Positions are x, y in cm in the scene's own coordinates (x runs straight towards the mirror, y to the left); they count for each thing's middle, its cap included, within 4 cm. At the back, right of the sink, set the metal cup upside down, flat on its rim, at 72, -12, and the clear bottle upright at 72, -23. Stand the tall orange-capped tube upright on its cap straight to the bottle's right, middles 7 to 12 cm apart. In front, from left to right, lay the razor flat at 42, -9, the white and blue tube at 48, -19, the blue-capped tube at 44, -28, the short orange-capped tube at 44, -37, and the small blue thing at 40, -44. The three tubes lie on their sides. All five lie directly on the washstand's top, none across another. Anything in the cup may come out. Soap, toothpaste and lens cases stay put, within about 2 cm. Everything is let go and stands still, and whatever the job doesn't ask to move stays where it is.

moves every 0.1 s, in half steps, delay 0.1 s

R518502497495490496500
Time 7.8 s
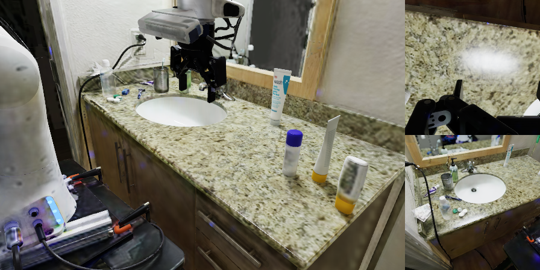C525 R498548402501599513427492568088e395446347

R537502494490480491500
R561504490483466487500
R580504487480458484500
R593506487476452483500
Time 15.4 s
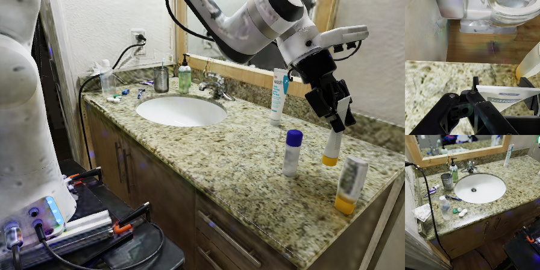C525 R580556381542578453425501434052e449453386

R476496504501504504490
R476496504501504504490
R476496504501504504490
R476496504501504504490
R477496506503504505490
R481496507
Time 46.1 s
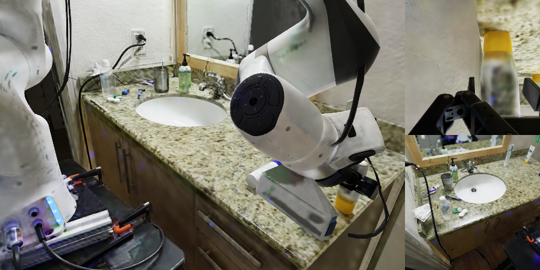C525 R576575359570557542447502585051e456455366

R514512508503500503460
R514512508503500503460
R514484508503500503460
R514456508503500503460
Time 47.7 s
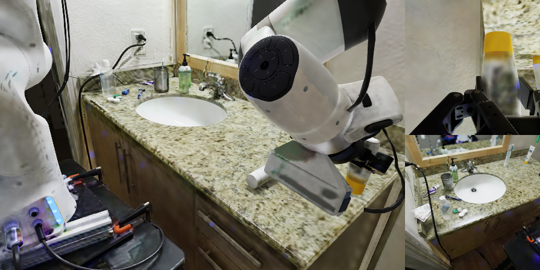C525 R579564359571555544447501585045e451452366

R497502503500502506490
R497502503500502506490
R497502503500502506490
R497502503498502506490
R497502503498502506490
R497502503
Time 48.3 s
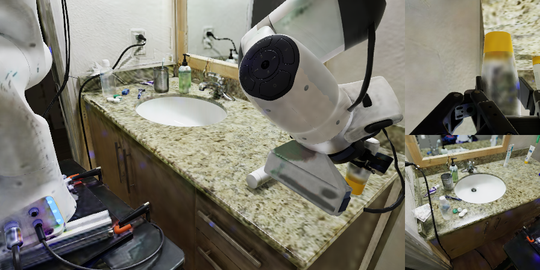C525 R579564359571556543447501585045e451452366

R497500503
hold
hold
hold
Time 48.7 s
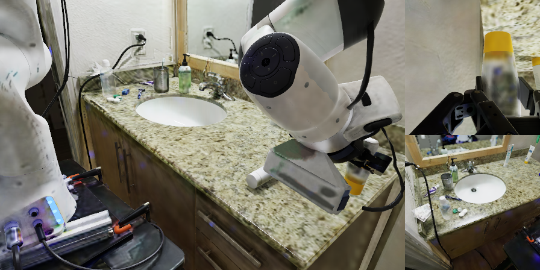C525 R579564360570557543447501585045e451452366

hold
hold
hold
hold
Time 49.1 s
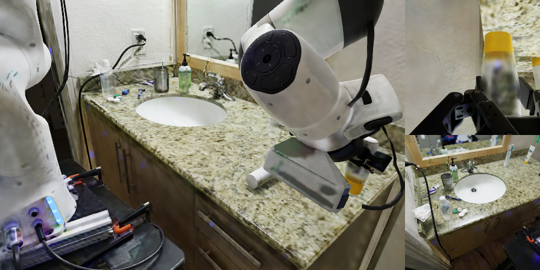C525 R578564360570557543448501585045e451452366

R491506502493500510490
R484512504486498519490
R476516510479498529490
R473516515473498536490
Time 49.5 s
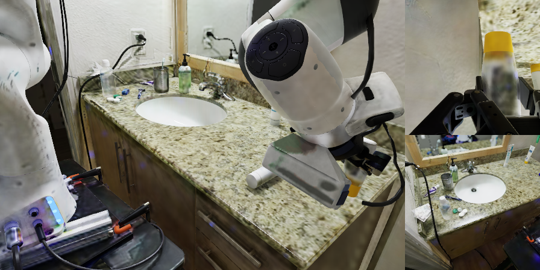C525 R576565360564566540447501585045e450451368

R470518519470500539490
R466522517470500541490
R465524515470500541490
R462528510470500541490
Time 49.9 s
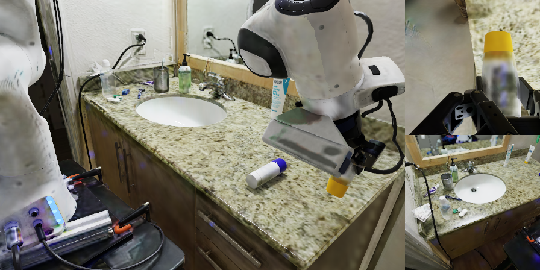C525 R573567362550581530445503583045e449451371

R460530508470500541490
R459532507471500544490
R458534509472500546490
R463534506470500548490
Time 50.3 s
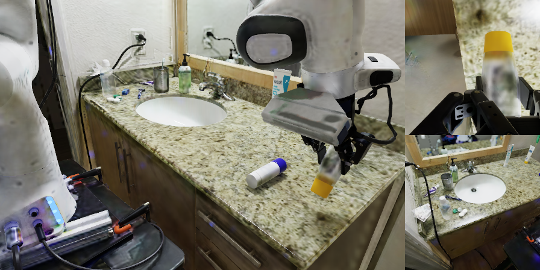C525 R566570365529595514443506582045e449451374

R472534503470500548490
R479536502468500549490
R482538499468500549490
R486540498465498550490
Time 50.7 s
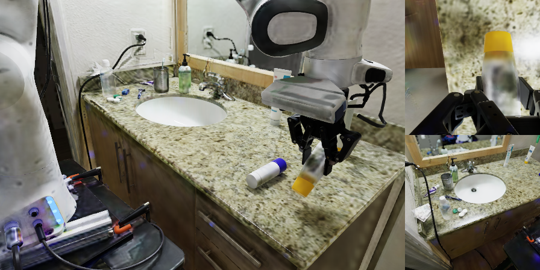C525 R560573367507600500441504581044e452453379

R488542497465498550490
R490544497465498550490
R495546496465498550490
R497550495465498550490
